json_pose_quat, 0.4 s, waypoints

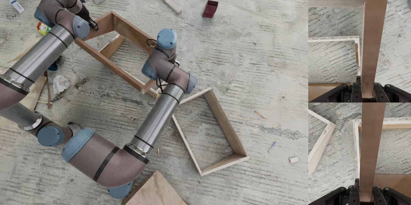R 713 -101 268, 19 -3 -98, 7 100 -1, 19. L 667 402 290, 19 -2 -98, 7 100 -1, 19. Camera 345 -234 1038, 16 10 -98, 54 -84 0
{"right": {"position": [0.713, -0.101, 0.268], "rotation": [0.097, 0.034, 0.995, -0.011], "gripper": 0.019}, "left": {"position": [0.667, 0.402, 0.290], "rotation": [0.094, 0.035, 0.995, -0.009], "gripper": 0.019}}

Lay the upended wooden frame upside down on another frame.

{"right": {"position": [0.798, -0.119, 0.216], "rotation": [0.228, 0.007, 0.974, -0.014], "gripper": 0.000}, "left": {"position": [0.720, 0.380, 0.216], "rotation": [0.226, 0.009, 0.974, -0.012], "gripper": 0.000}}
